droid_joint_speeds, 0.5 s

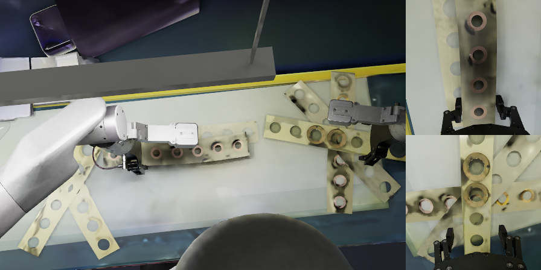R joints 59 81 -88 -112 20 36 49, 308 -308 50, 4 18 -98, 98 -22 0, 70. L joints -47 51 73 -110 4 50 -65, 322 163 38, -1 -17 -99, -100 1 0, 53. Camera 113 51 1118, 21 -2 -98, -9 -100 0

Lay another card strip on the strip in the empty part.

[-0.01, 0.08, -0.01, 0.02, 0.01, -0.08, -0.01, 0.00, -0.08, -0.07, 0.09, 0.02, -0.09, 0.08, 0.07, 0.41]
